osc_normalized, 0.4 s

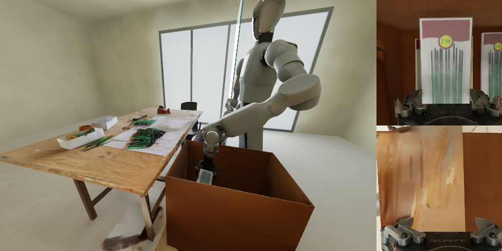R 298 215 -112, 35 92 -19, -9 -17 -98, 101. L 385 425 -155, 9 -3 -100, -96 25 -9, 80. Camera 455 953 362, 4 -94 -34, -100 -5 0

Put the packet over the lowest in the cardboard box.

[0.007, 0.000, 0.004, 0.003, -0.005, -0.001, -0.99, -0.117, 0.042, -0.524, 0.031, 0.095, -0.008, -0.28]
